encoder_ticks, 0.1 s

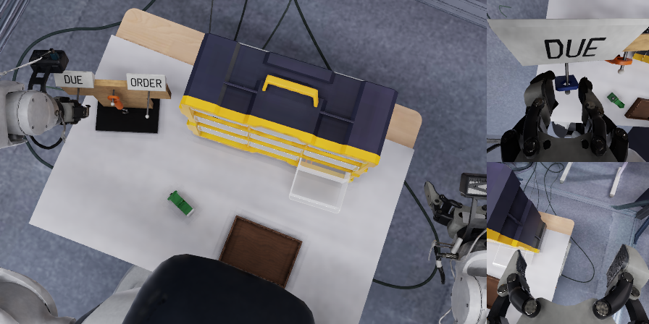R joints -96 -46 102 -118 -42 -4 49, 459 -337 321, 80 23 -56, 28 -96 0, 120. L joints -32 -31 82 -99 -51 8 -6, 355 433 165, 30 -6 -95, 30 -94 16, 32. Camera 204 -8 1376, 14 5 -99, 36 -93 0
953,1529,3214,700,1566,2000,2600,120,1684,1699,2981,922,1468,2136,1981,32

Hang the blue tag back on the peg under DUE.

953,1529,3214,700,1566,2000,2600,120,1695,1690,2969,940,1462,2128,1972,0
